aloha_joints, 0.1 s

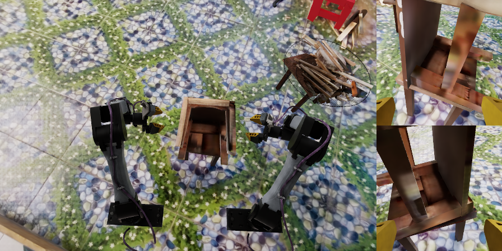R joints -26 146 89 -55 -72 -110, 408 -251 403, 31 91 -28, 94 -34 -6, 77. L joints 14 146 91 -53 73 98, 420 173 413, 15 -95 -28, -97 -20 17, 76. Camera -9 40 1336, 40 0 -92, 4 -100 2
[0.249, 2.544, 1.595, -0.923, 1.271, 1.709, 0.82, -0.448, 2.556, 1.561, -0.965, -1.260, -1.913, 0.82]

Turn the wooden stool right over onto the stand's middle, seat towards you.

[0.216, 2.640, 1.654, -0.964, 1.387, 1.844, 0.81, -0.446, 2.584, 1.485, -0.870, -1.396, -1.944, 0.82]
